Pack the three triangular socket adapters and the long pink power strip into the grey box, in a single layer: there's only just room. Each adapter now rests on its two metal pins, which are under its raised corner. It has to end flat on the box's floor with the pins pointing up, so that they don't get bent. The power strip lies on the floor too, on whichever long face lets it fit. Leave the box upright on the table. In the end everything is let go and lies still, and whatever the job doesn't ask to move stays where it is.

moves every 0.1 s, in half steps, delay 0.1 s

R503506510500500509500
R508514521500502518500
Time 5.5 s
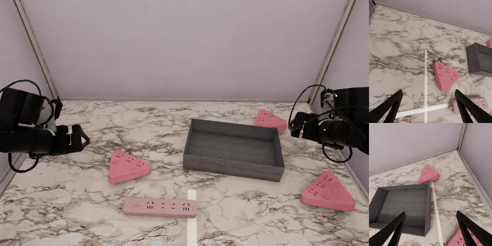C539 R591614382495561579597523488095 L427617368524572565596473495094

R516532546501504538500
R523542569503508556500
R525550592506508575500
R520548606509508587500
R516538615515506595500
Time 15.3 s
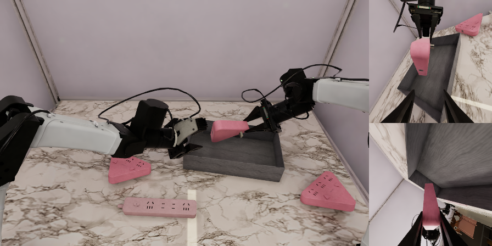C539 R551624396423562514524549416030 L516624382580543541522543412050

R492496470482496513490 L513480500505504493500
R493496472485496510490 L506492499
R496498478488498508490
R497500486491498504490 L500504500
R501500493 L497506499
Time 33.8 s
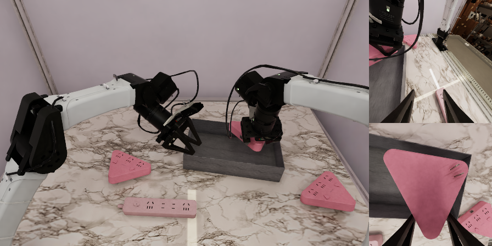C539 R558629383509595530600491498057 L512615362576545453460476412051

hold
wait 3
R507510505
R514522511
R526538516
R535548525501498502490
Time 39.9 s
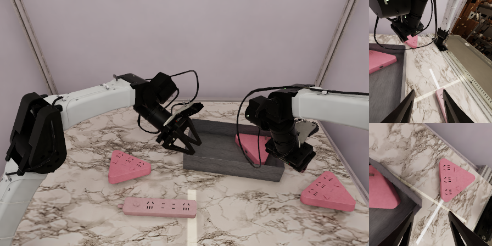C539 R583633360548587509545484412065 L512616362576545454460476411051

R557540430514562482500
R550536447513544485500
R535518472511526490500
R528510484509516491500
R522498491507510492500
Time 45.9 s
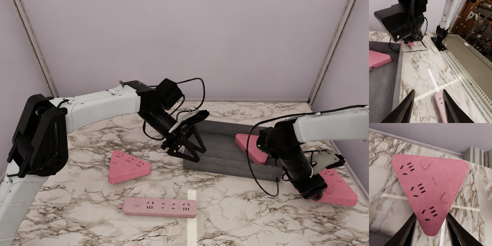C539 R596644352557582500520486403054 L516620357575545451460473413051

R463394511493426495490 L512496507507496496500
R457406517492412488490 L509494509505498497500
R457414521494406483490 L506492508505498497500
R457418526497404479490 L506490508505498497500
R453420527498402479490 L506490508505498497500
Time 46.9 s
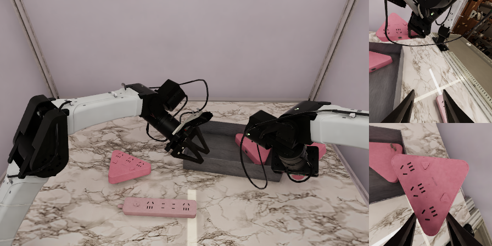C539 R578623355546578543589464472054 L518620358576546453461475412051

R439442521516408465490 L502494499
R437446517519410462490 L500494500
R434444515522414463490
R432444511525416461490
R431444509527418460490
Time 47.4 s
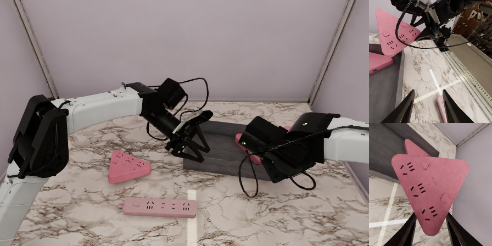C539 R567619355532570564579443522054 L518619359576546454460476411051

R431448505531420458490
R431450500533422459490
R430454494536424460490
R431456491538426459490
R431462487542430459490
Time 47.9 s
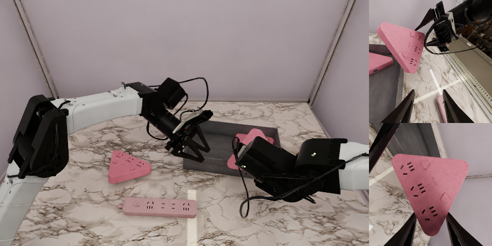C539 R558620351515559580537422550054 L518619359576546454460476411051

R432468484544432458490
R436476482545442465490
R441476484542450473490
R450468493539464488490
R459460498531476500490
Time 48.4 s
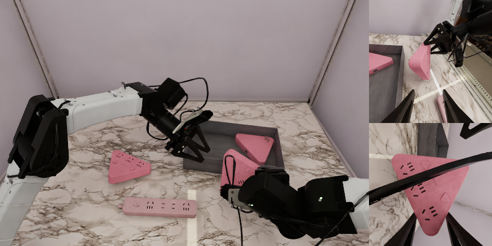C539 R551627345498546589487412546054 L518619358576546454460476411051

R466448503527488514490
R471444505521496521490
R477448502519500524490
R483454502517500525490
R483456502515500526490
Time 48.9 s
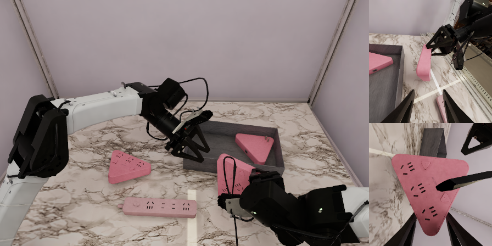C539 R549626346495541591480411540054 L518619358576546454460476411051

R483458502512500525490
R483460502511502523490
R486470503510502520490
R488480503505502515490
R492488502503502510490
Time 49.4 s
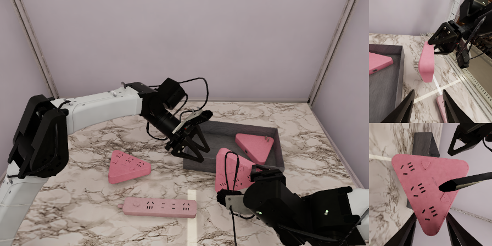C539 R548621346492536593487407534054 L518619358576546454460476411051

R496494502
hold
hold
hold
L517506494501500497500
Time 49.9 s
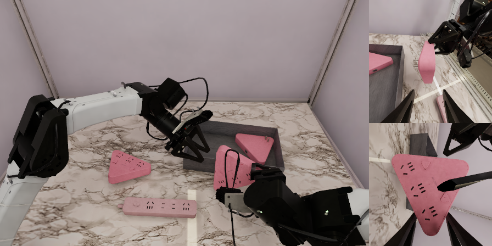C539 R547621346492535593490407534054 L518619358576546454460476411051

L532512489502502495500
L543518483501502493500
L548524479500502496500
L542532482498502496500
L535536490
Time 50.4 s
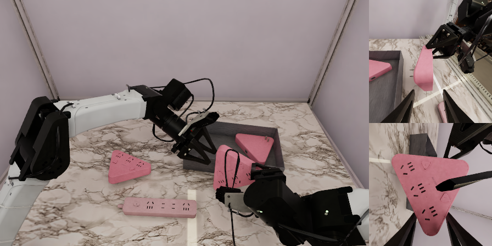C539 R547620346492535593490406534054 L524618355577544453457481412051

L528542498
L521546498495498503500
R499504498 L520552499494496505500
R499504498 L521556497493496508500
L523558493493498508500
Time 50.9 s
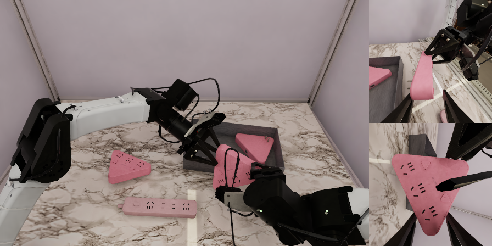C539 R547620346492535593490406534054 L527617354578542453456483412051

L523556493495498507500
L522556494495498507500
L521556492495500507500
R497502499 L519556493495500507500
R496502500 L518556491496500506500
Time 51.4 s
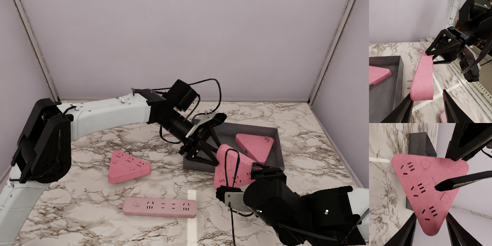C539 R548620346493535594490406534054 L528617354578542454457482411051

R496502500 L519556493496500506500
R496502500 L518556491496500506500
R496502500 L516552492496500506500
R496502500 L508540498496500506500
L497518512
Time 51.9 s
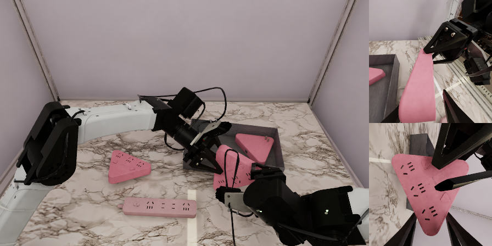C539 R547620346491536593490407535054 L531624350576543451455480413051

L491502518
L490492520
L491490518
L493490512
L497490504
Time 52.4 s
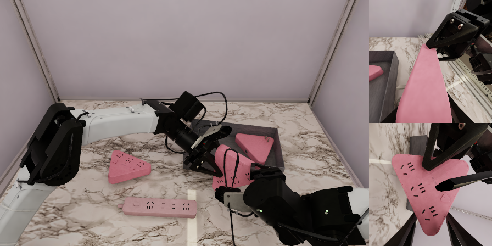C539 R547620346491535593491407535054 L530626353576544452457479412051

L501490497
L500490496
L502490495
L500494496
L500494496
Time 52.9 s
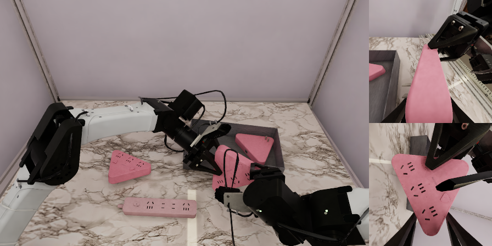C539 R547620346491535593490407535054 L530625353576544453458479412051

L502494495
L501496497
L501496497
L501496497
L501496497
L501496497
L500496500
L500496500
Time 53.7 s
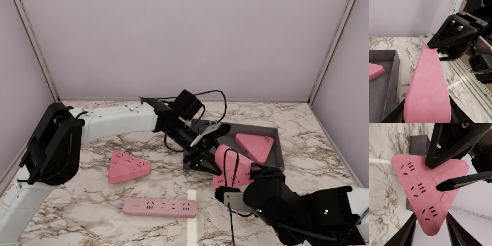C539 R547620346491535593490407534054 L530625353576544452458478412051

L500496500
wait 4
L500496500501500497460
L500496500501500497460
L500496500501500497463
L502496499501500497471
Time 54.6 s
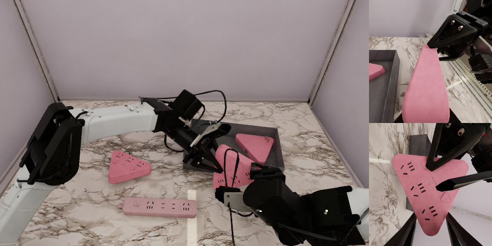C539 R547620346492535593490407534054 L530625353576544452458478412029

L502498499501500497471
L500498500501500497471
hold
hold
hold
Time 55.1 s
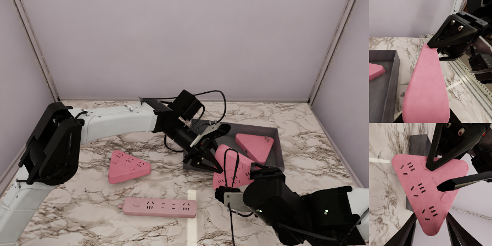C539 R547620346491535593490407534054 L530625353577544453458479412029

hold
R502502499498500501527
R502500499498500501527
R500502500498500501525
R499502498
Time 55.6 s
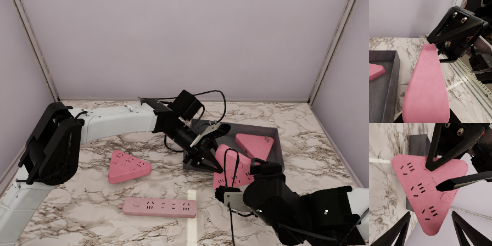C539 R547620346492535593491406534079 L530625353577543453458479412029

hold
hold
hold
hold
hold
R501498488
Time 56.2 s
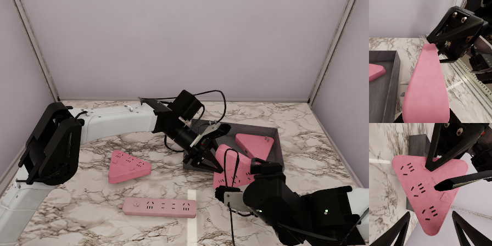C539 R547620346492535593491406534079 L530625353577543453458479412029

R501494479
R502484459 L499498498507500496490
R507470446497502504500 L499498498514502493490
R514462446487508509500 L500498500532502484490
R526462454474516510500 L504494507552502475490
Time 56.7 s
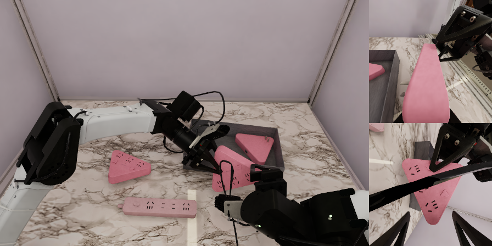C539 R545618338488538592490408537079 L529626352577543453457482412029

R537472475454526516500 L508494512569502464490
R539488488437528517500 L514490515582502458490
R538504495424530522500 L519488520590502452490
R536514496416530523500 L521488525593500450490
R526516490415528531500 L521486530597500448490
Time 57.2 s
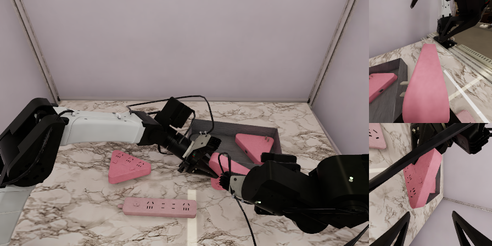C539 R549609338494562578515423562079 L527627350584543467454524415029

R516516483415524535500 L522482532599498447490
R510514480417524540500 L521476530599498447490
R505510478418524547500 L521472530600498445490
R499506476421522552500 L520466528600498445490
R495500476423522557500 L519464529600498445490
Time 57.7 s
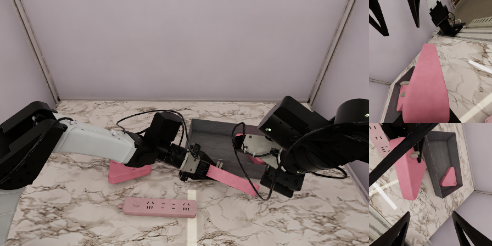C539 R554608340488587547548464580079 L528629351593532483464572441029

R489498477429522559500 L517466525593496448490
R481496478432520562500 L516472523584496452490
R470506479445514556500 L513484522562494463490
R462514481455510549500 L512500521545492474490
R458520483468502535500 L510518520526492485490
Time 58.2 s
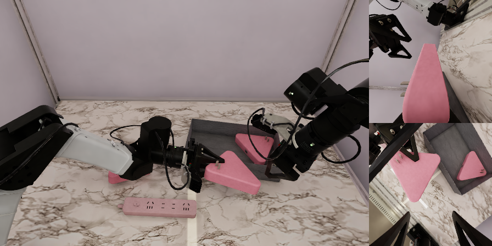C539 R555607341466591522567507574079 L530621353599513489485597481029

R461530488479498526500 L507528519514490493490
R470526493486498516500 L506530517507490496490
R476518496491498513500 L506534517502490499490
R481508498494496510500 L506536517501490502490
R483510497495496509500 L506538517499490503490
